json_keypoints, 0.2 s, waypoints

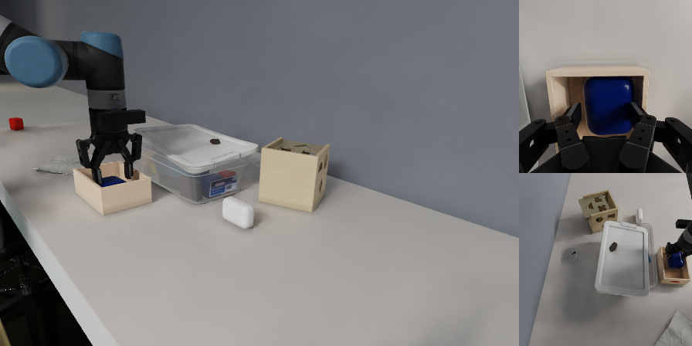R 374 6 68, 0 0 -100, -100 0 0, 58. Camera 72 -748 348, 68 66 -32, 71 -70 6
{"arm": {"points": [373.5, 6.3, 188.2, 412.6, 6.2, 68.2, 334.6, 6.0, 68.2]}}

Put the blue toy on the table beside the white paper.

{"arm": {"points": [383.7, 5.7, 188.1, 422.8, 5.7, 68.2, 344.9, 5.4, 68.1]}}
